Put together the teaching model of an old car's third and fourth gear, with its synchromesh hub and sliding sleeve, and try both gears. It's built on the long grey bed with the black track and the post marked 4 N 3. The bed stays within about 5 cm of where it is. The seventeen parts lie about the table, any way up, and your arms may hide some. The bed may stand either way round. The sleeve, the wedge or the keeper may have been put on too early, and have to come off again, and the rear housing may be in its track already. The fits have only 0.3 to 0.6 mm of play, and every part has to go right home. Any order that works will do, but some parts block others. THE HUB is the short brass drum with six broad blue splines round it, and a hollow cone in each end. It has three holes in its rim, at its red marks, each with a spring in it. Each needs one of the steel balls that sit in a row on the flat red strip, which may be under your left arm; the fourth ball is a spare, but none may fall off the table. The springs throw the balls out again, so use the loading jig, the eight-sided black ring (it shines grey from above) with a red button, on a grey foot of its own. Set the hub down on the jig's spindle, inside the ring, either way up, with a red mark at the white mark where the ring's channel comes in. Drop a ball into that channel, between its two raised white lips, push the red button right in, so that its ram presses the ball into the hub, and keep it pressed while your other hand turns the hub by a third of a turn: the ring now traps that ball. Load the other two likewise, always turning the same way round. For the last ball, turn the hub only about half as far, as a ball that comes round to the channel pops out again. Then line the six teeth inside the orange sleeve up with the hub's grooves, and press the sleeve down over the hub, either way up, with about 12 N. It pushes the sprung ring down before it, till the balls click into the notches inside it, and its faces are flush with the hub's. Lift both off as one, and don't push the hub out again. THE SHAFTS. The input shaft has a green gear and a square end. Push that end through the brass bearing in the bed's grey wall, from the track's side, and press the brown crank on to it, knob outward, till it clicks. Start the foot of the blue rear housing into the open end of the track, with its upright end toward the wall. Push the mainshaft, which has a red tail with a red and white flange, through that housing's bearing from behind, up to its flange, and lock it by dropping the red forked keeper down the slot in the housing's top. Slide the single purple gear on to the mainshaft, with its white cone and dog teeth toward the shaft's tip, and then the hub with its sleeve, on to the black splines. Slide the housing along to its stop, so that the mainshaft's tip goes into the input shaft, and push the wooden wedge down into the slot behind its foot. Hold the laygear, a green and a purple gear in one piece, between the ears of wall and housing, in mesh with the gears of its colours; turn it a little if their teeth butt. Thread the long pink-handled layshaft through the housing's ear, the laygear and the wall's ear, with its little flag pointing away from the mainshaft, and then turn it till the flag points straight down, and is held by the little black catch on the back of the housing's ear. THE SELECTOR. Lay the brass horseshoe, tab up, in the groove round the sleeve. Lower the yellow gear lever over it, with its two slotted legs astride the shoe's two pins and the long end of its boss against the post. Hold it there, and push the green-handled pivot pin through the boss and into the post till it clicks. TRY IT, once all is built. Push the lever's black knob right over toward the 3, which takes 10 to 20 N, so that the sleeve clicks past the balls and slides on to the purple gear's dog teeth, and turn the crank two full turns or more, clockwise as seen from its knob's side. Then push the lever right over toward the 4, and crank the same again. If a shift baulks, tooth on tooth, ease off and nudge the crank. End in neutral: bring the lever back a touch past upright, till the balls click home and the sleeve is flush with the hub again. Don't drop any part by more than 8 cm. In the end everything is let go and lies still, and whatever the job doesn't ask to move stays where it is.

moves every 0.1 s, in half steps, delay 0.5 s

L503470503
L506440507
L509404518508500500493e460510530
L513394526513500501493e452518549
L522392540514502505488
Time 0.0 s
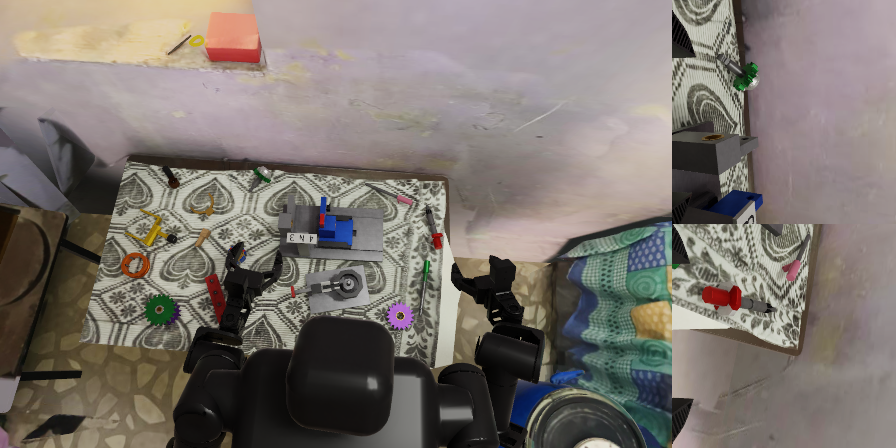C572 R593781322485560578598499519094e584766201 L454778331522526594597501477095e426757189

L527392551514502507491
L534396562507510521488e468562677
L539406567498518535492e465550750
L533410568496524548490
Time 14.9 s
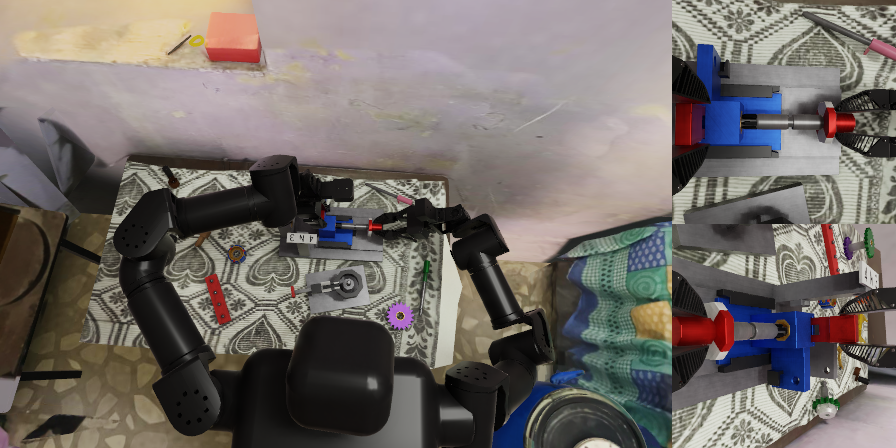C572 R530789344414550504505500600022e606753258 L494773345526597499495500400032e413696304

R487502499
R485502499
R485500499
R487500499
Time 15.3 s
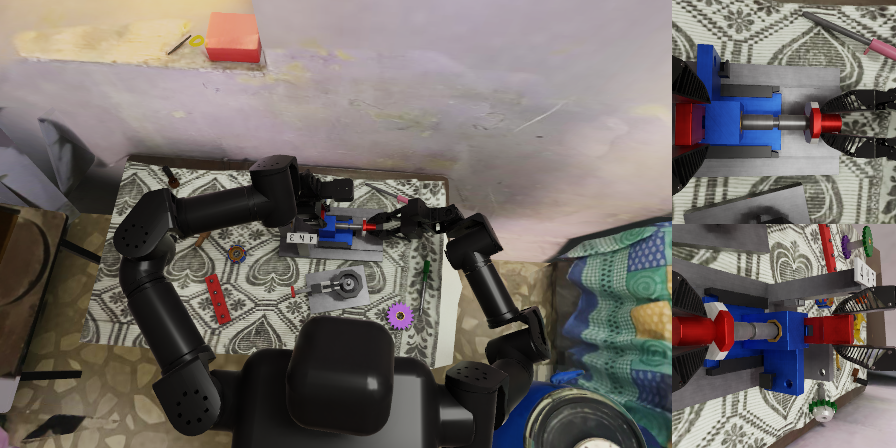C572 R526789344414550504505500600022e605753259 L494773345526597499495500400032e413696304

R492500500
R494502500
R496502499
hold
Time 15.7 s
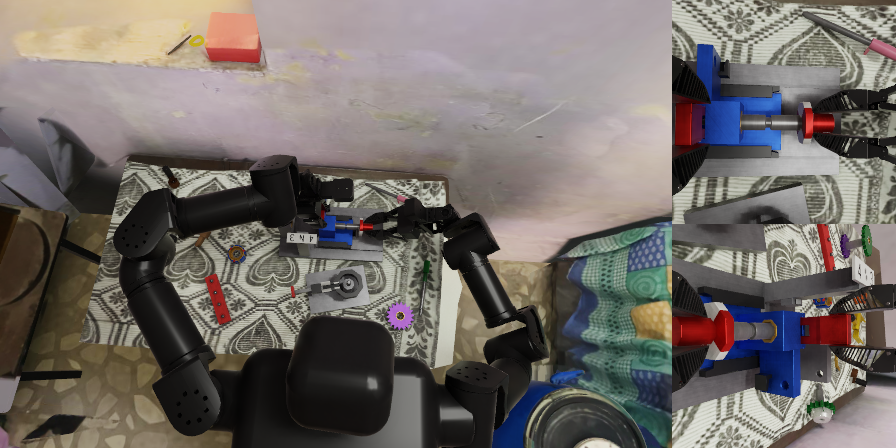C572 R524789344414550504505500600022e604754259 L494773345526597499495500400032e413696304

hold
hold
hold
hold
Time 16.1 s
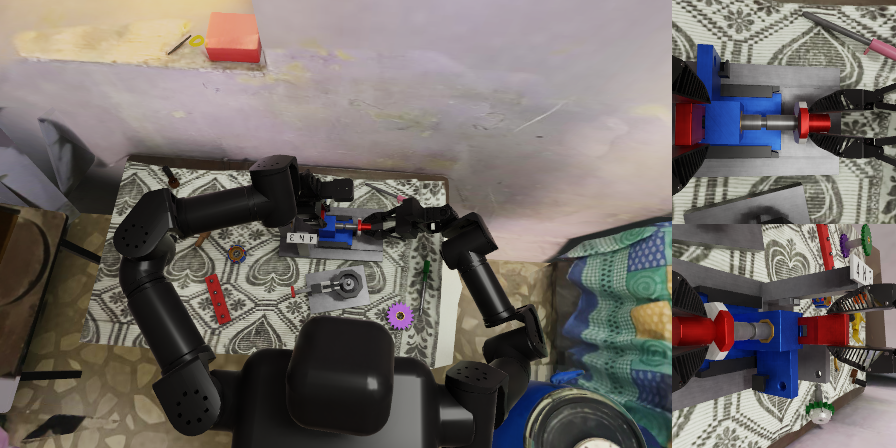C572 R523789344414550504505500600022e603754260 L494773345526597499495500400032e413696304

hold
R485500499
R471500501
R463498501
R463498501
R466498502
R469498501
R484498500
R485498499
R482500500
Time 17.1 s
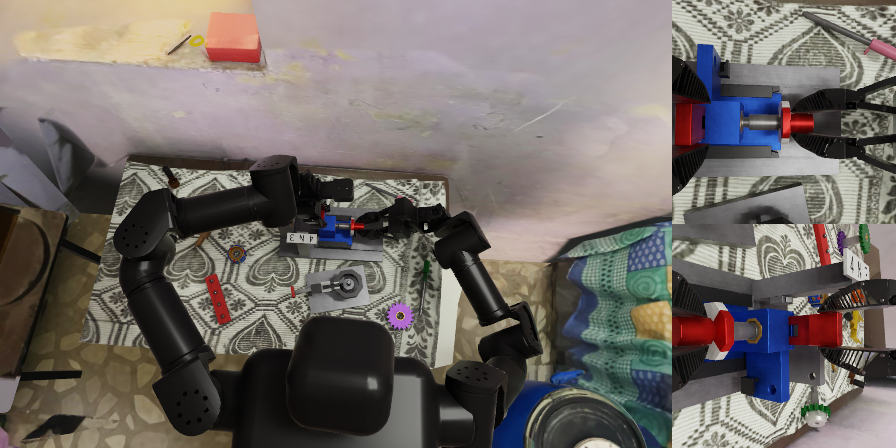C572 R517789344414551504505500600022e601755261 L494773345526597499495500400032e413696304

R482498500
R486498501
R488500501
R488500501
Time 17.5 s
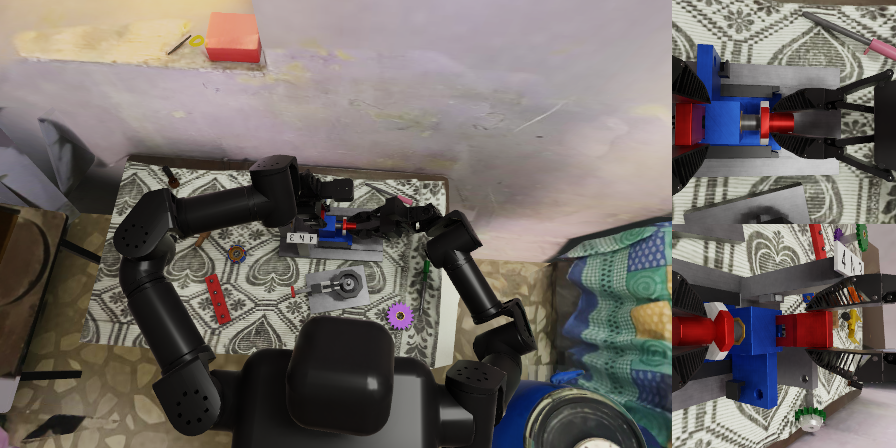C572 R512789345414551504505500600022e598756263 L494773345526597499495500400032e413696304

R489498499
R487498499
R492498500
R496498499
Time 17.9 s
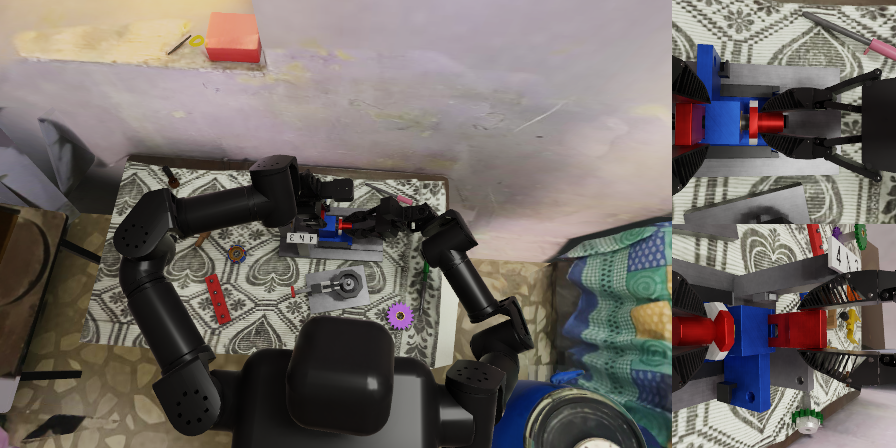C572 R509789345414551504505500600022e597757264 L494773345526597499495500400032e413696304

R496498499
R496498499
R496498499
R496498499
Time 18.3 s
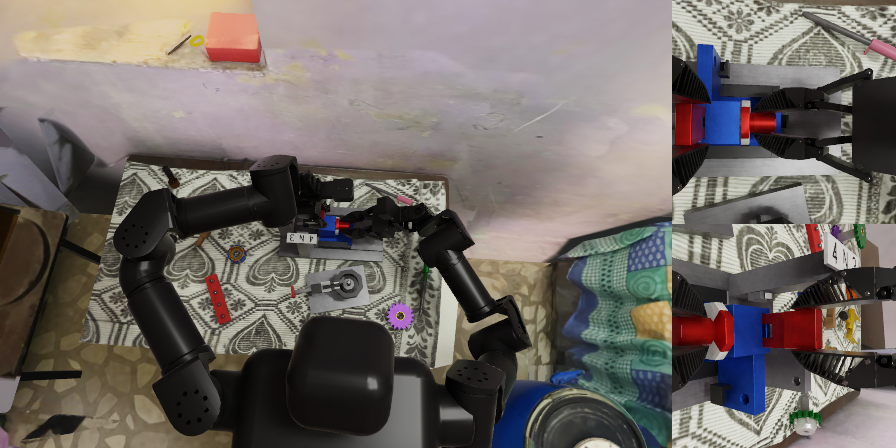C572 R508789345414551504505500600022e596757264 L494773345526597499495500400032e413697304

R496498499
R496498499
R496498499
R496498499
R496498499
R496498499
R496498499
R496498499
R496498499 L500512500
R496498499 L500522500
R496498499 L500522500
R496498499 L498520499
R496498499 L498518499
R496498499 L498520499
R496498499 L498520500
R496498499 L498524499
R496498499 L498526499
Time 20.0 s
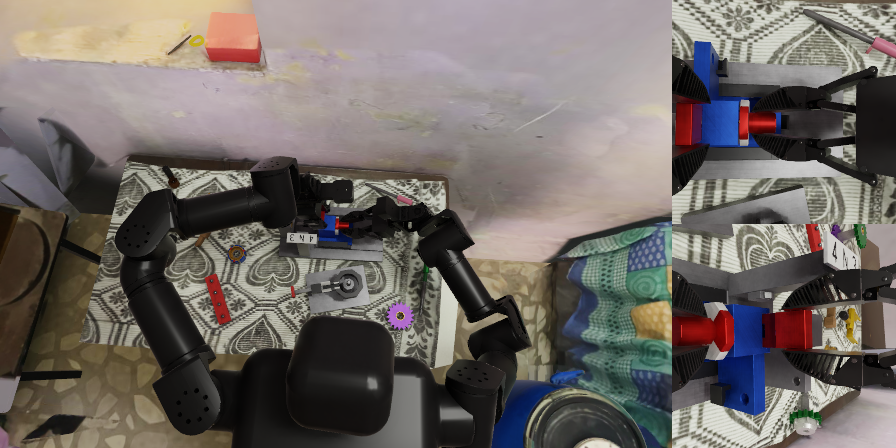C572 R507789345414551504505500600022e596757264 L494776345526596499495500400032e413698304

R496498499 L498524499
R496498499 L498522499
R496498499 L498518499
R496498499 L498516499
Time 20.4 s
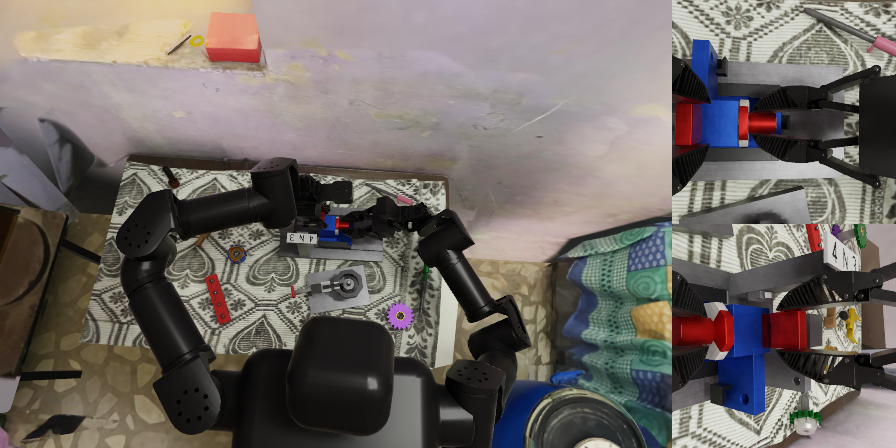C572 R507789345414551504505500600022e596757264 L494777345527596499495500400032e413699304

R496498499 L498512499
R496498499 L498512499
R496498499 L498512499
R496498499 L498512499
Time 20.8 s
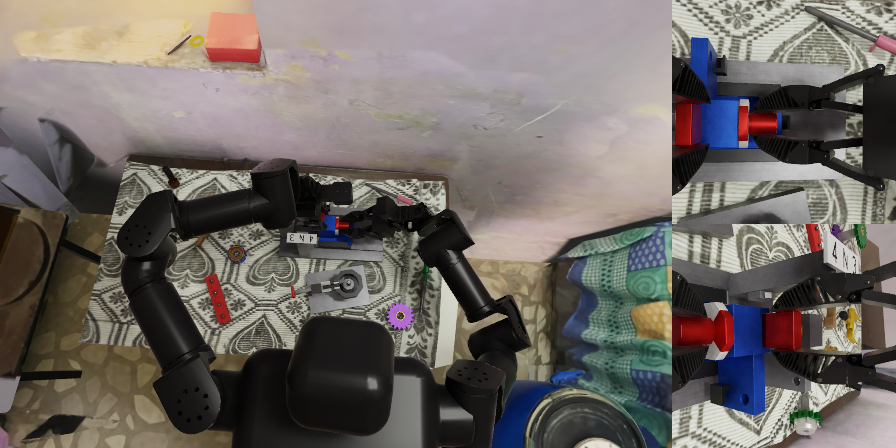C572 R507789345414551504505500600022e596757264 L494779345527596499495500400032e413700304

R496498499 L498510499
R496498499 L498510499
R496498499 L498510499
R496498499 L498510499
R496498499 L498510499
R496498499 L498510499
R496498499 L498510499
R496498499 L500506500500500500514
R496498499 L500500502500500500514
R496498499 L500500500500500500514
R496498499 L496502501500500502507
R496498499 L496502501
R496498499 L496502501
R496498499 L494504500
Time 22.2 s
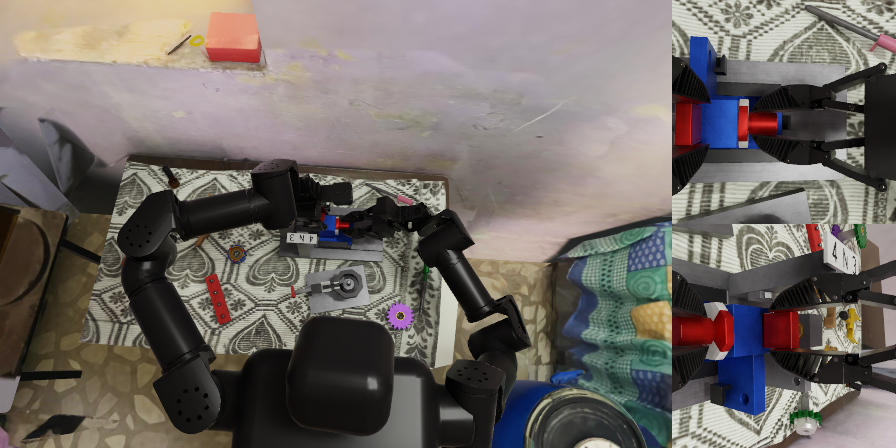C572 R507789345414551504505500600022e596757264 L495779345527596499495501400039e413700304

R496498499 L494504500
R496498499 L496504499
R496498499 L496502499
R496498499
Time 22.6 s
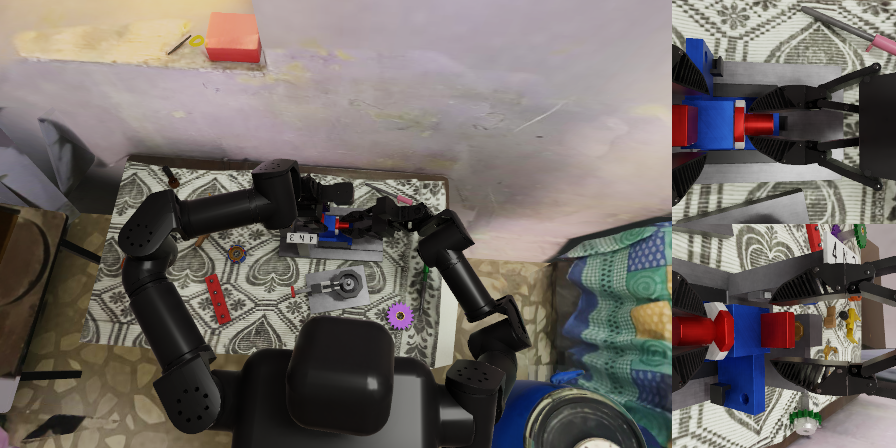C572 R507789345414551504505500600022e596757264 L495779346527596499495501400046e413699304

R496498499
R496498499
R496498499
R496498499
R496498499
R496498499
R496498499
R496498499
R496498499
R496498499
R504498499 L496484501
R510500500 L492466502
R525500500 L490456502
R539500499 L492454502
R549500498 L497472503
R551500498 L500488502
R551500500
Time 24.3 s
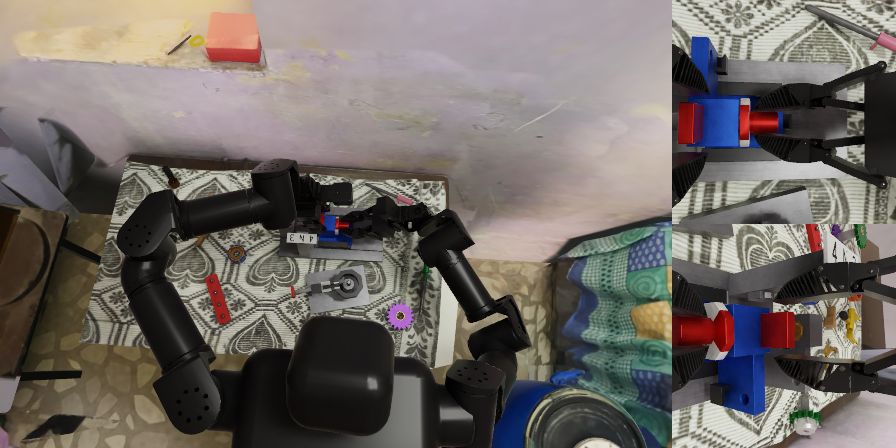C572 R508789345414551504505500600022e597757264 L493776345526597499495500400046e413698304

R547500499
R533500500
R529500499
R529500499
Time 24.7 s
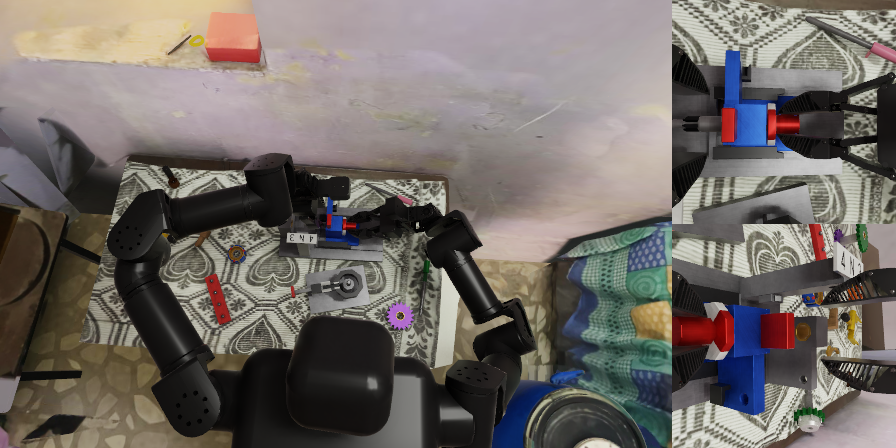C572 R515789345414550504505500600022e600756262 L492771346526597499495501400046e411695303

R529500501
R523500501
R521500501
R521500501
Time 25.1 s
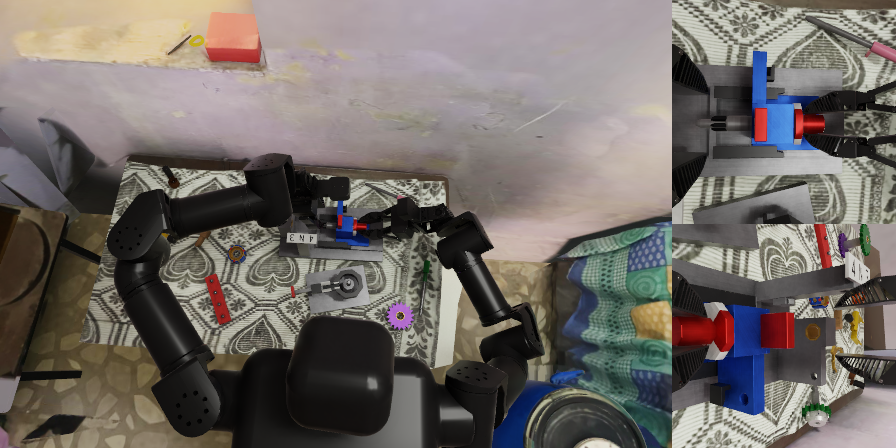C572 R521789344414550504505500600022e602754260 L492771345526597499495501400046e411695303

R521500501
R521500501
R519500501
R515500501
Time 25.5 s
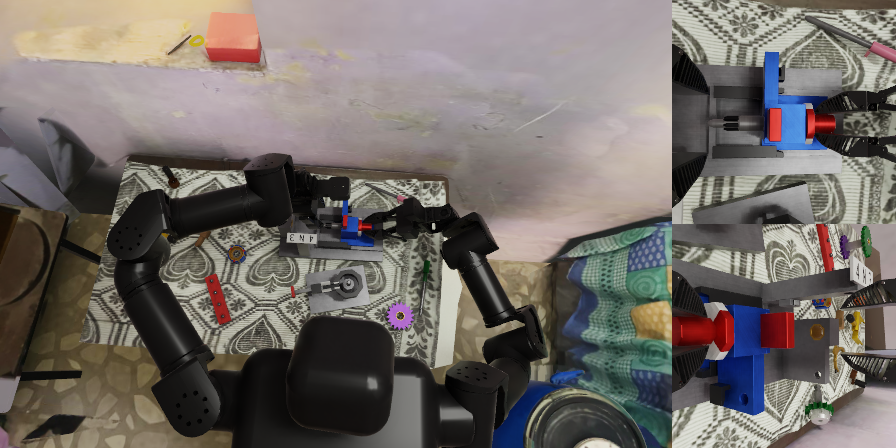C572 R524789344414550504504500600022e604754260 L492771345526596499495501400046e411695303

R511500501
R509500502
R508500500
R508500500
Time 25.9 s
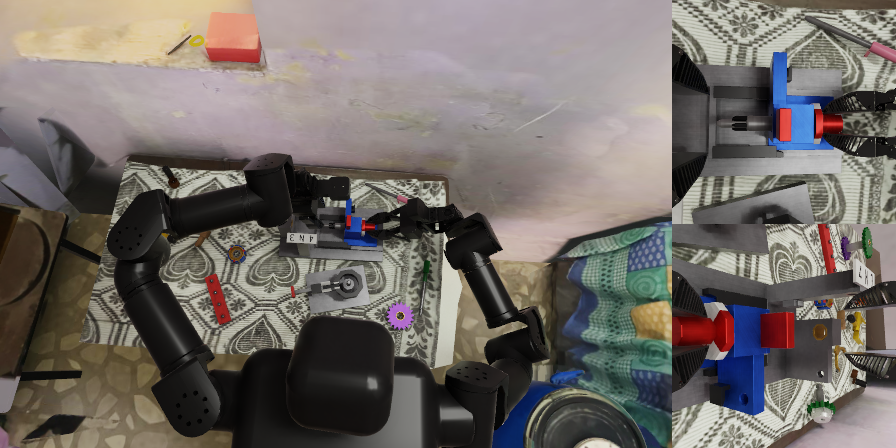C572 R527789344414550504504500600022e605754259 L492771345526596499495501400046e411695303

R506500500
hold
hold
hold
hold
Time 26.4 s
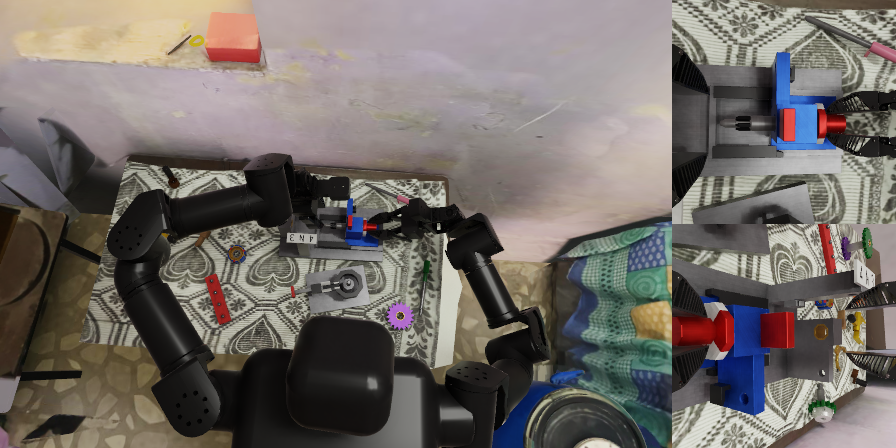C572 R527789344414550504505500600022e605753259 L492771345526596499495501400046e411695303

hold
L483494533511488501508
L467488566519476503508
L455488585525472500512
L453492592527472500508
L446498592526470498510
L448500589526472496507
L439506585521470495510
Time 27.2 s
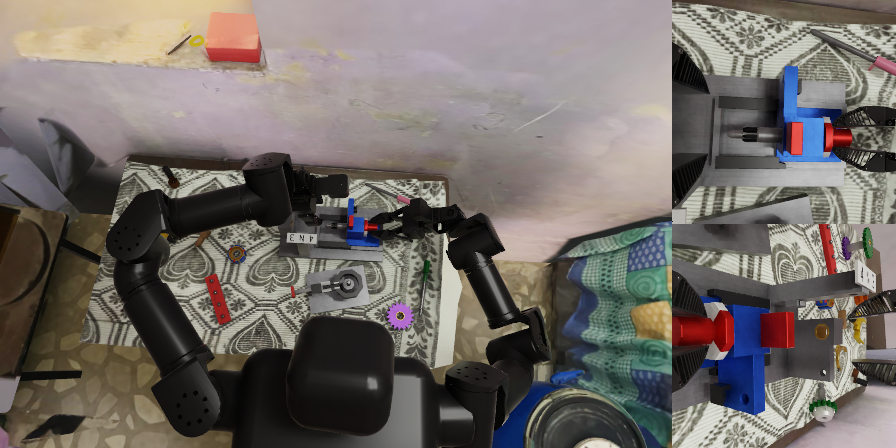C572 R528789344414550504505500600022e605753259 L489769352525597509503508400051e410696303

L436510584519468493507
L425518572514462488512
L418526560507460486509
L411542532495458487513
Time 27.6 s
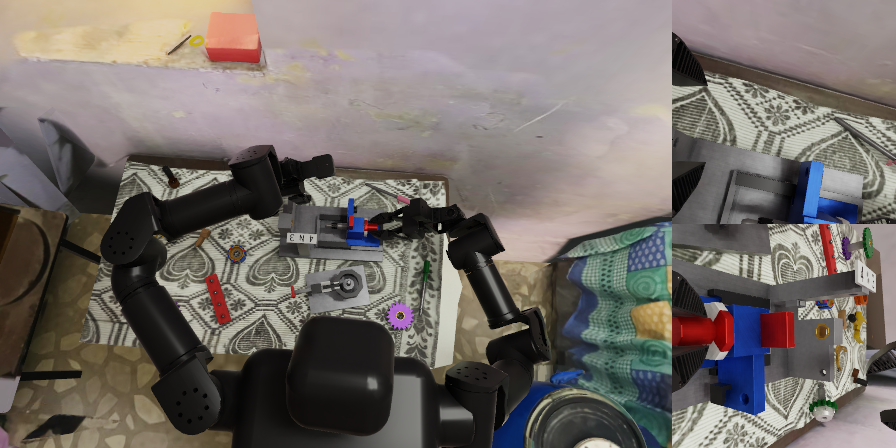C572 R528789344414550504505500600022e605753259 L479767371522592533523528407062e407699301

L412554510486456487510
L420572493485460487508
L433586488485464489500
L456586488488474493500
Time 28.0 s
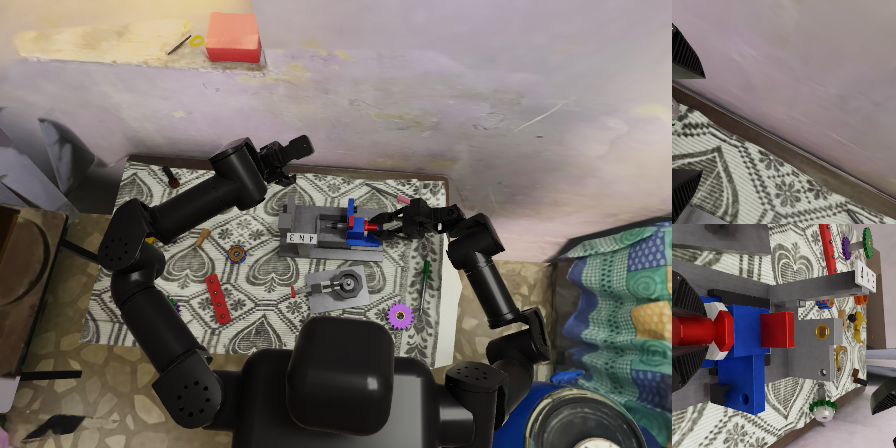C572 R528789344414550504505500600022e605753259 L464770386518586548547535419074e404706299

L472576495495482495500
L491544498500492498500
L497518497
hold
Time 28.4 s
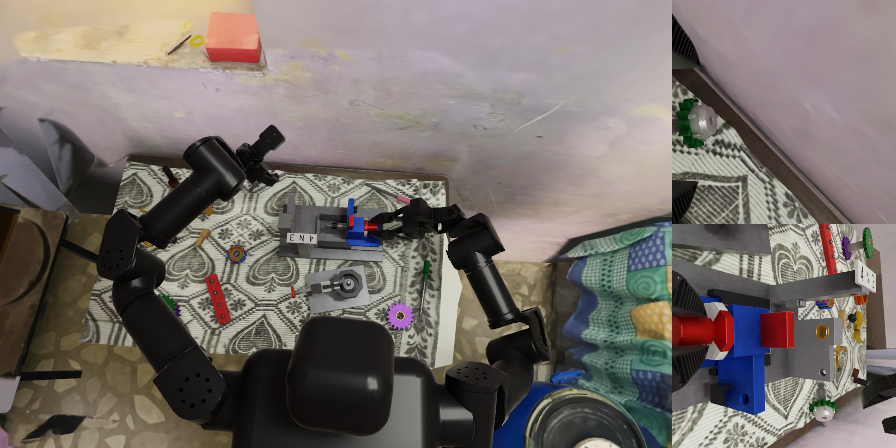C572 R528789344414550504505500600022e605753259 L449782387512589544571523433085e402714296

hold
hold
L505524511
L507542521501498498500
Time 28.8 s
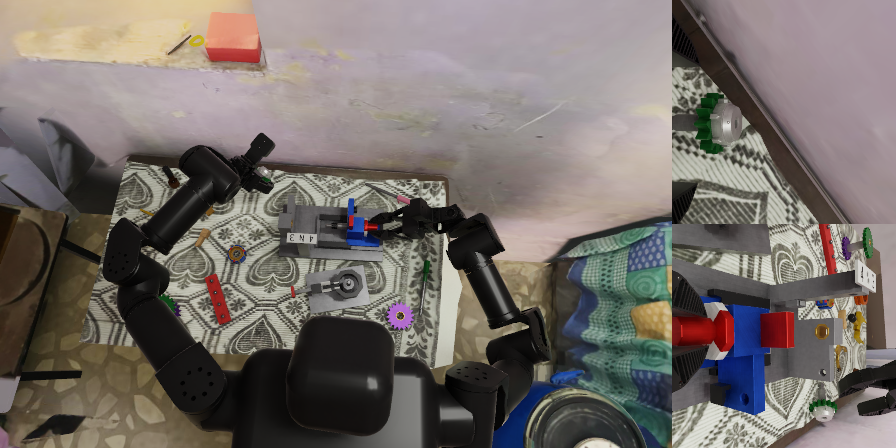C572 R528789344414550504505500600022e605753259 L445792386510590543576521439085e402719295

L506550515
L501542512
L503532512
L502526508
L501522506
L501520504
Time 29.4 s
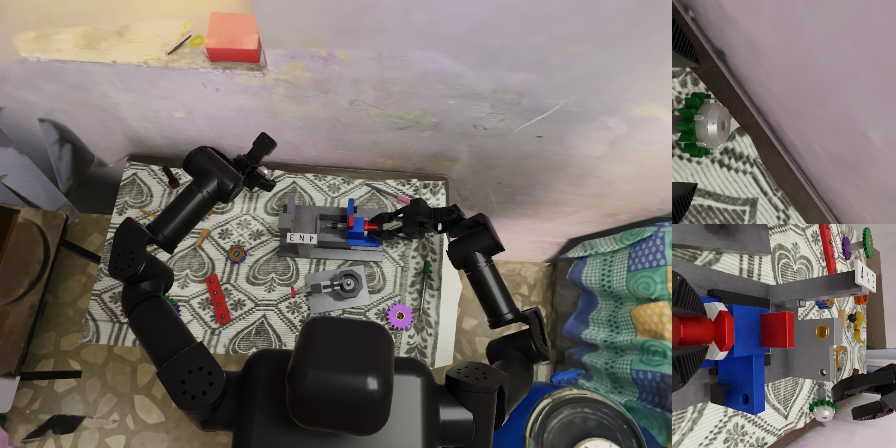C572 R528789344414550504505500600022e605753259 L446797389511589544577520439085e404721296

L500514502
L500514502
L501516504
L501518504
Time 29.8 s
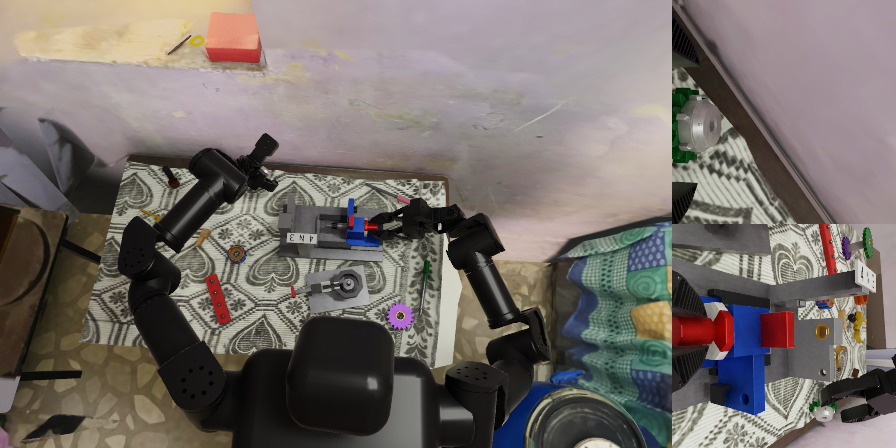C572 R528789344414550504505500600022e605753259 L447801391511589544577520439085e406723297

L499514502
L500508500500500498460
L500506498500500498460
L498504499500500500460
